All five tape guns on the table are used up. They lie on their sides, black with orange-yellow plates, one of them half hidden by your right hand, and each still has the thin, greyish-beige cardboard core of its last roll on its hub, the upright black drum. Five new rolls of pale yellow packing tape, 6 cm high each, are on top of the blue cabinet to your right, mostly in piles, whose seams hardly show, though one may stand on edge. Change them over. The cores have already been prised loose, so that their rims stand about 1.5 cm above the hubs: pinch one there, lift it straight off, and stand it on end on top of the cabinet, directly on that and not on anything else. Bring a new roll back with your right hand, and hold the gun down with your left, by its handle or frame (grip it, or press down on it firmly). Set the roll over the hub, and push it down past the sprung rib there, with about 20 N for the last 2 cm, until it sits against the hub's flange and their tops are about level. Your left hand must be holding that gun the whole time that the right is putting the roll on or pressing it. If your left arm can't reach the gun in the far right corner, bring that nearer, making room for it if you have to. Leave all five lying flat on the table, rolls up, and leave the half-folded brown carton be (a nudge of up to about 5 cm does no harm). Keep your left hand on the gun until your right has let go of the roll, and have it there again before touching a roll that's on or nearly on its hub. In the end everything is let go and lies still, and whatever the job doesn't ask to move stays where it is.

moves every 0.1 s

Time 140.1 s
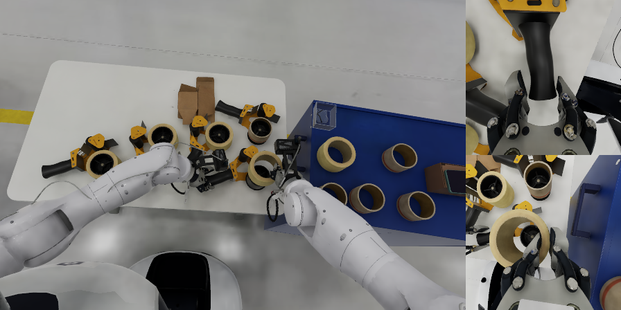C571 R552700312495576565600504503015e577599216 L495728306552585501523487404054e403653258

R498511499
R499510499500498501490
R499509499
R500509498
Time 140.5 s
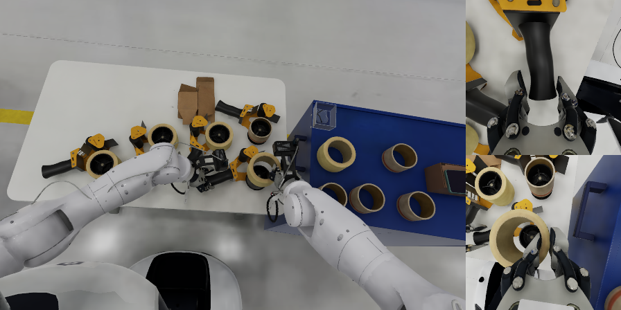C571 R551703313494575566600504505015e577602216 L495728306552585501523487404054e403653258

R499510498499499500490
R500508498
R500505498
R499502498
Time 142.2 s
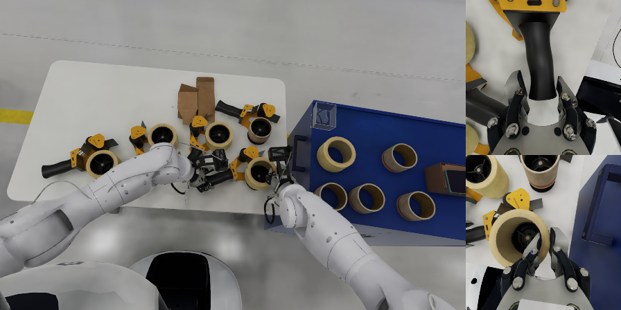C571 R551715313493576565600503508015e577614216 L495728306552585501523487404054e403653258

R499517499500500500518
R499506500500500500518
R499500500500500500515
hold
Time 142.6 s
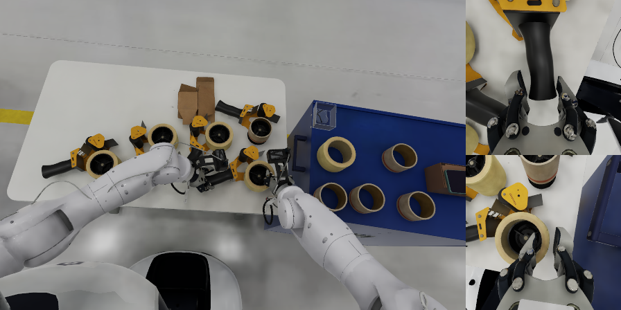C571 R551718313493576565600503508031e576617216 L495728306552585501523487404054e403653258

hold
hold
hold
R494488501501501499540
R489476502501503497540
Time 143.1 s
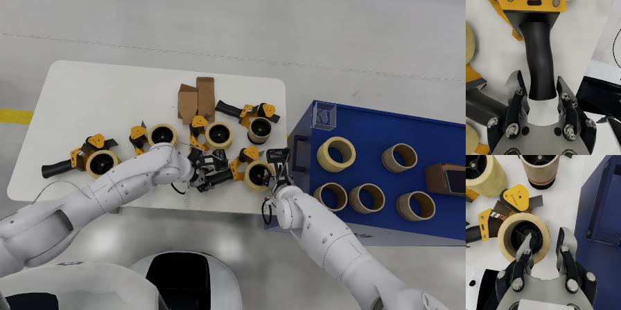C571 R550715312495576565600501506053e576617216 L495728306552585501523487404054e403653258

R477483503501504495537
R471495504502504494518
R469502502502503497507
R483508501
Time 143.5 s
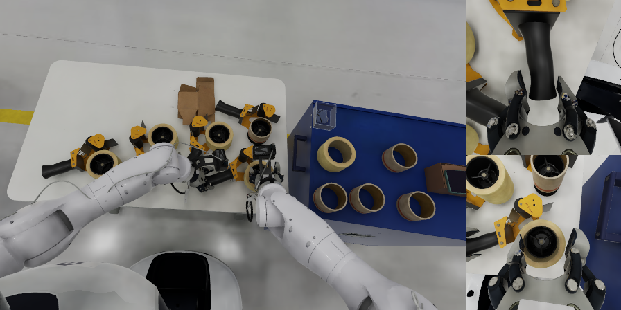C571 R541713314504574567600494501080e575623216 L495728306552585501523487404054e403653258

R494513500
R500512500
R499509500
R499509500
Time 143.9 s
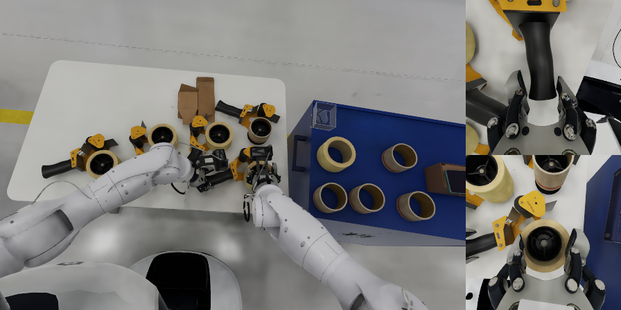C571 R540716314505574567600494500080e574627216 L495728306552585501523487404054e403653258

R500510499
R500510498
R500511498
R500512497
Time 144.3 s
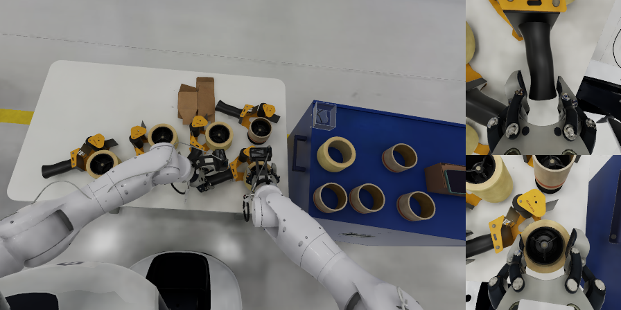C571 R540719315504574568600494500080e573629216 L495728306552585501523487404054e403653258

R500510497
R500506497
R500504497
R500504497
R500504497
R500504497
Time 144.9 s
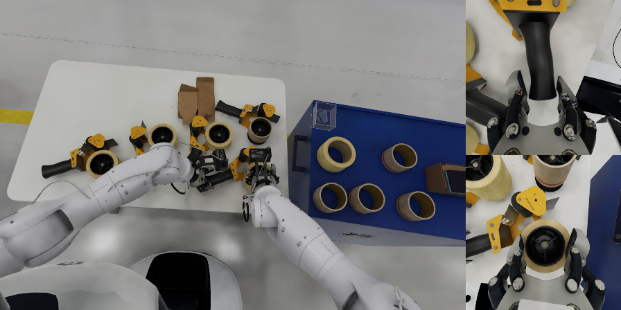C571 R540720315504574567600494500080e573630216 L495728306552585501523487404054e403653258

R500503498
R500502498
R500502498
R500502498
R500502498
R500502498
R500502498
R500502498
R500502498
R500502498
R500502498
R500487500499501500464
R500472501499502500464
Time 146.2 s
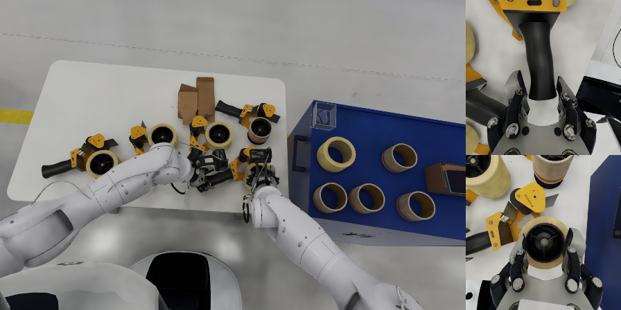C571 R540719313505576565600494499061e573628217 L495728306552585501523487404054e403653258

R499466506501501500475
R500466519503503501493
R500469527502506502500
R499466533503507503500
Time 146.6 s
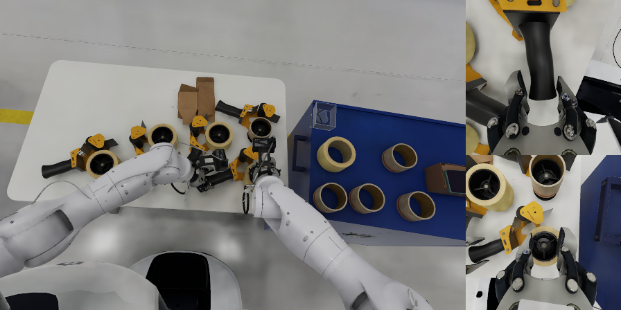C571 R541708318507576565600496494045e574625218 L495728306552585501523487404054e403653258

R499475524503505502500
R500479526502505501500 L502498497
R500480532501507502500 L503495494
R499475539503508503500 L504494491
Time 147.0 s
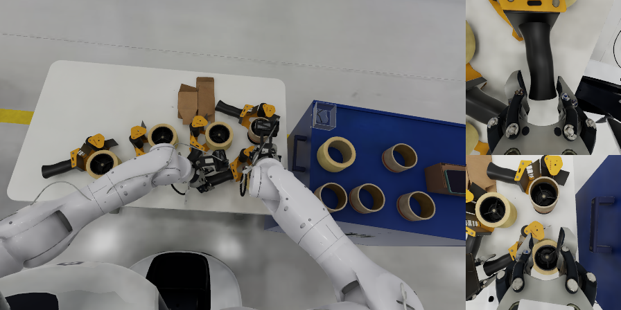C571 R541701328511576564599498485045e571630223 L496727306551586501524487404054e402653258

R500481528503505502500 L504496492
R497487528502505501500 L505498489
R495492534501507502500 L507499485e495503499
R492490541501508503500 L509499481e495503498
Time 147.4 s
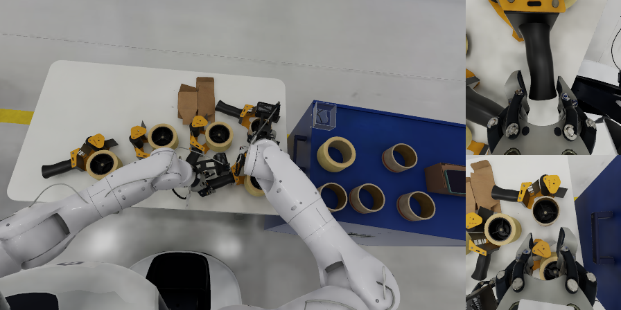C571 R540699340515576563597501476045e566637231 L497727302552586502525487404054e401655257

R496491529501506502500 L507499486
R494496528502506502500e480516520 L506499486
R492503532501508502500e473520525 L507499484
R488504536501509503500 L508499481
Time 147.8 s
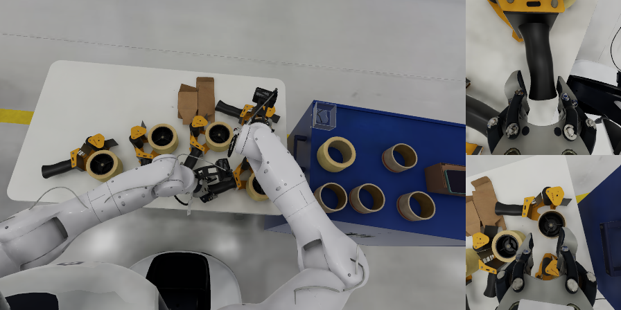C571 R537700351519577561594503467045e557644241 L498727297552586502525487404054e400656256

R493499526501506502500 L507499485
R492504525500505502500 L506501488
R491508530500507502500 L505503488
R487511533501508502500 L506504486
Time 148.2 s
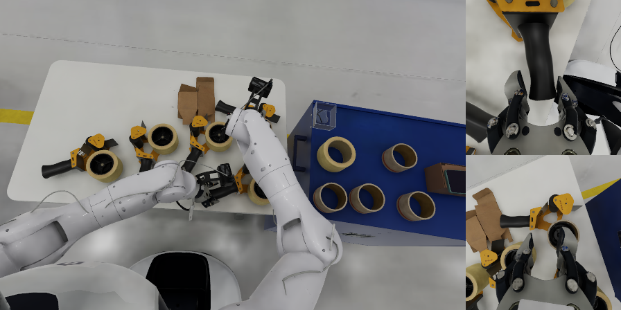C571 R533704361522578558591506459045e547647251 L500728293551586502525487404054e399657254

R492505524501506501500e471508518 L506502488
R493508522500506502500 L504500493500501499515
R492513527501507503500 L503499496500501499515
R491513526501507502500 L503499497500500500513
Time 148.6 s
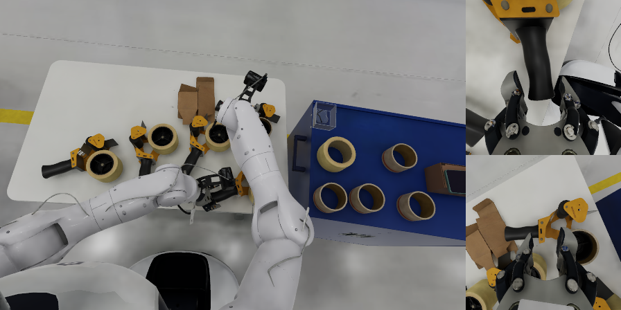C571 R530711370525579556587507451045e535649259 L501728291552585501524487404067e399658254

R495505515500504501500
R500497507
R503495503 L497486499
R502496502 L495471500
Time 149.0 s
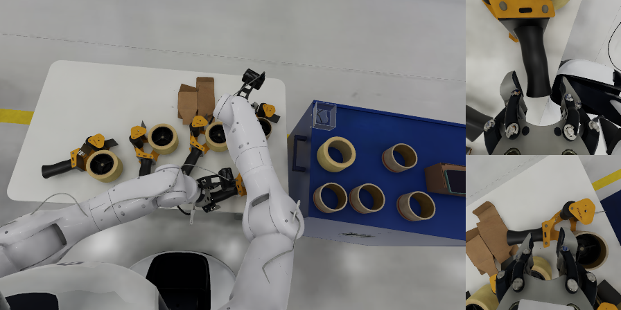C571 R529712373525579555586507450045e530648262 L500724290551586501524487404068e398658254

R502496503 L496471502
R502495503 L491473508503496495500
R502496502 L484472511504493492500
R501497501e497504498 L486481509503494495500
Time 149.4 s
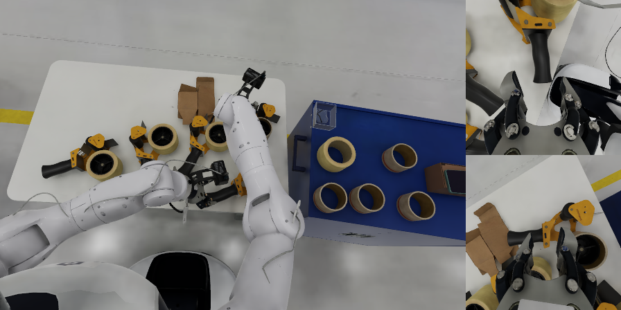C571 R530711373526579556586507450045e530648262 L496713293557582506528488405068e389660253

Re496505497 L484487511504492493500
R497501500 L478487515506489490500
L480494511504492494500
L483495509503494494500
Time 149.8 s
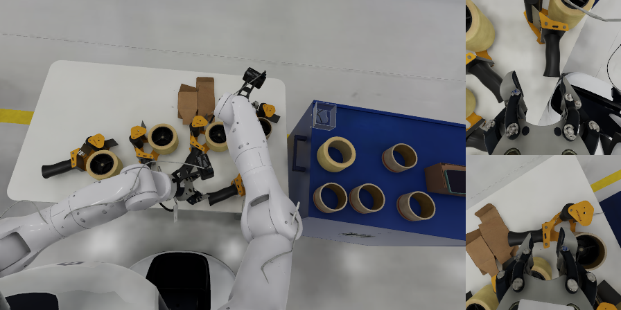C571 R529711373526579556586508449045e529649262 L490709297564575518537490408068e379662249

L484494511503493493500
L480497513503492495500
L486497509502494496500
L489498507502495496500
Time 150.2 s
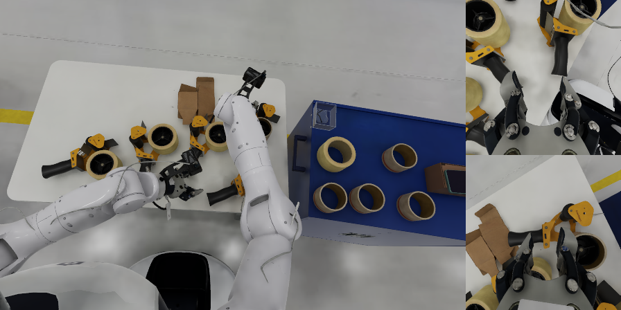C571 R529711373526579556586508449045e529650262 L484707301568569526544490411068e373664246

L490499507502496497500
Re496505497 L490500506502497498500
Re495505497 L491499506502496498500
R498501499 L492499505501496498500
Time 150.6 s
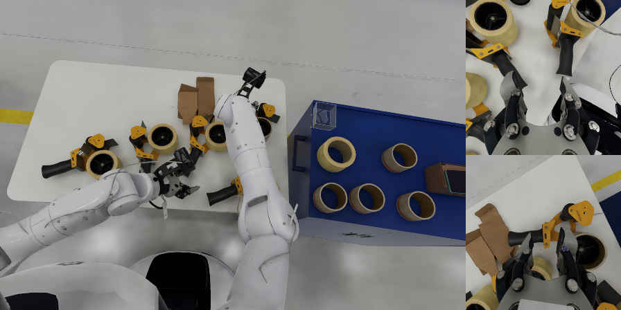C571 R529711373525579556586508449045e528650262 L481707303569565531548491413068e369664243

L493499505501497497500
L492500506501497497500
L494501504
L497500502
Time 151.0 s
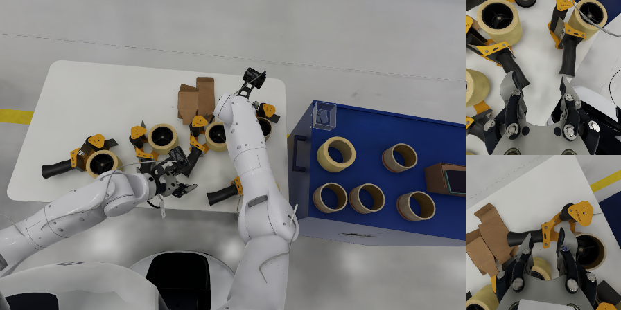C571 R529711373526579556586508449045e528651262 L479707304570563533550490414068e368665242

hold
hold
hold
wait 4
R500515501
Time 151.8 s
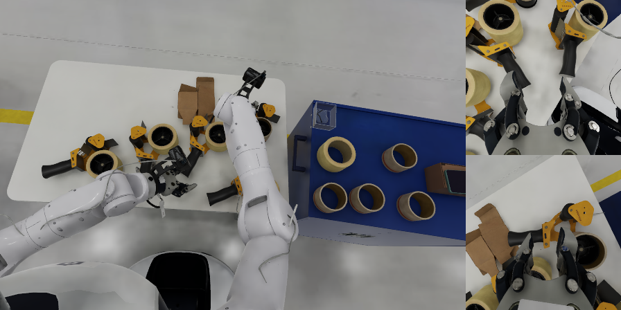C571 R529711374526579556586508450045e527651262 L479707305570563533550490414068e368665242

R499528502
R499524498
R500519498
R501518501
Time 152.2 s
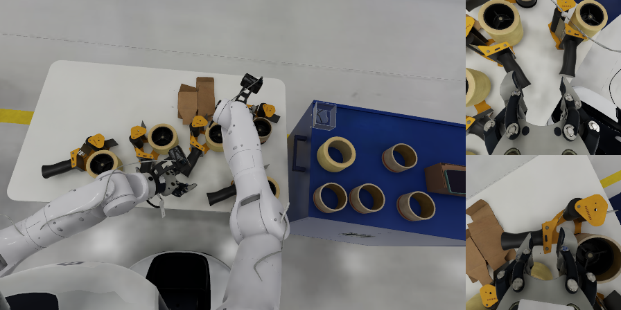C571 R529720374526579556586508450045e523652262 L479707305570563533550490414068e368665242

R501516499
R501506499500501500460
R501500500500500500460
R501500500500500500468
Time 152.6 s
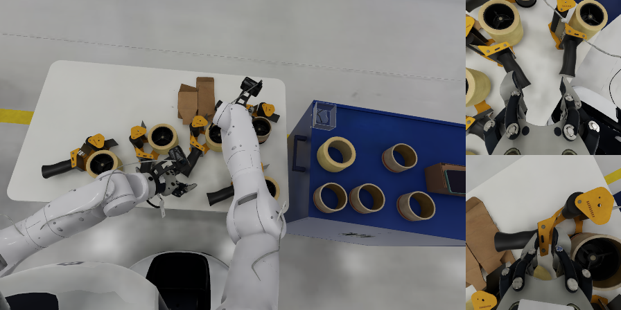C571 R529723373526579556586508449024e521652263 L479707305570563533550490414068e368665242

R500500501500500501477
R500500501500500500477
R500500500500500500477
R500493500
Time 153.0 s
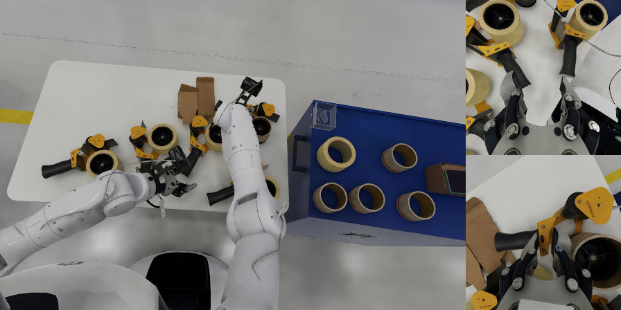C571 R529723373525579555586508449024e522652263 L479707305570563533550490414068e368665242

R500485500
R501479502
R503477503
R502485503
